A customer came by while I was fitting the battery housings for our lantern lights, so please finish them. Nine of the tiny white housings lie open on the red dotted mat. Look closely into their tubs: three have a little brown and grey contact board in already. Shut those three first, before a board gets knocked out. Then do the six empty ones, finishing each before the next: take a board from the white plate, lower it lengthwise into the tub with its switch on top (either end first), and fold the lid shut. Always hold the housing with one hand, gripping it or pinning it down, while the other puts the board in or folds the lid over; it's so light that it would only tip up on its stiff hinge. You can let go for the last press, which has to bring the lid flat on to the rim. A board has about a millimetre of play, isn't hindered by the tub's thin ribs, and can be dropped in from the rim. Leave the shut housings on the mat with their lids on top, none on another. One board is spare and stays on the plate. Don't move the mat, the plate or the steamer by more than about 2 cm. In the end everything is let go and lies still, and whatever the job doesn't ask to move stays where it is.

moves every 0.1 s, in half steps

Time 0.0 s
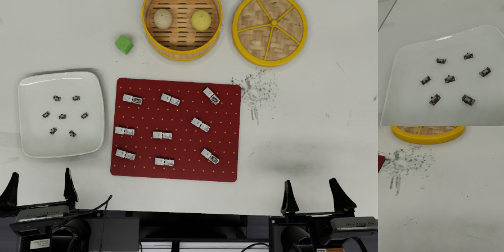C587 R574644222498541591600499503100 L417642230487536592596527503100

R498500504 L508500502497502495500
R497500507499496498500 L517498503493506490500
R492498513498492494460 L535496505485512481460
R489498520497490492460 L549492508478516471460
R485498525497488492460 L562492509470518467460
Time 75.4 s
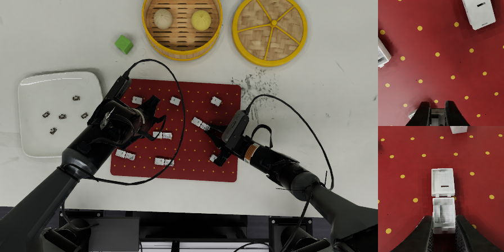C587 R516671255431558544554500584014 L476661258507600504559492580010

L564492502499494498492
L564490502499494498492
L570490503499492498492
L584490503501492497492
L563490500501494497492
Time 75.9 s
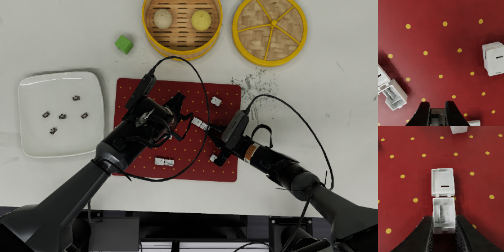C587 R516671255431558544554500584014 L492661260509599505556491583010

L564492497
L567492498502494499492
L574492498502494499492
L551492497
L542496493
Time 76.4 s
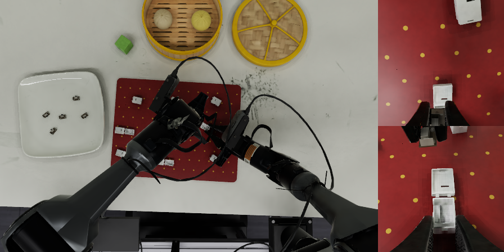C587 R516671255431558544554500584014 L504661259511599506553489584010

L535498491502496499492
L536498490
L534496489
L525494495
L517498496
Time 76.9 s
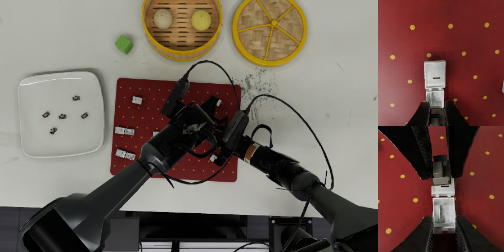C587 R516671255431558544554500584014 L511662258511599506552489585010

L511504495
L509504496
L508508497
L504510499
L504506499
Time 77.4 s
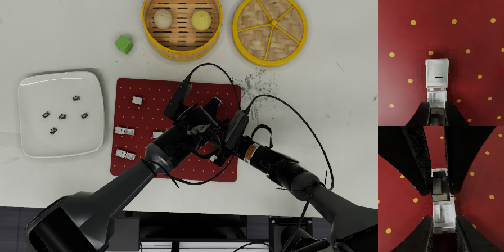C587 R516671255431558544554500584014 L511664257510599506552490585010

L502504499
L502504499
hold
hold
hold
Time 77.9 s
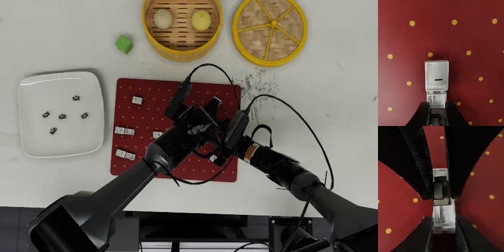C587 R516671255431558544554500584014 L512665257511599506552490585010

hold
hold
hold
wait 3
L502498499502500499492
L504500499
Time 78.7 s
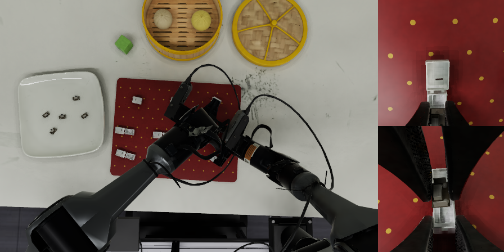C587 R516671255431558544554500584014 L512665257510599506552489585010

L507500500503500498492
L506504501
L503508501500500500492
L501512502
L500516500
